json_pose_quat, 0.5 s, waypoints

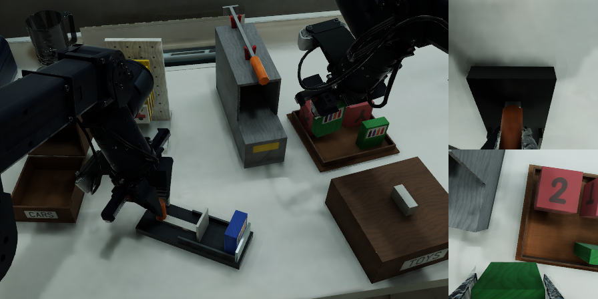R 455 -178 138, 38 12 -92, 29 -96 -1, 44. L 374 91 47, -16 -28 -95, 87 -50 0, 15. Camera -37 54 602, 67 -10 -73, -14 -99 0
{"right": {"position": [0.455, -0.178, 0.138], "rotation": [0.034, -0.968, -0.145, -0.200], "gripper": 0.044}, "left": {"position": [0.374, 0.091, 0.047], "rotation": [0.081, 0.855, 0.493, -0.140], "gripper": 0.015}}

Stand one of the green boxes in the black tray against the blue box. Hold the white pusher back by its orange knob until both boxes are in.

{"right": {"position": [0.375, -0.055, 0.142], "rotation": [0.080, -0.906, -0.372, -0.185], "gripper": 0.033}, "left": {"position": [0.383, 0.105, 0.048], "rotation": [0.081, 0.855, 0.492, -0.142], "gripper": 0.007}}
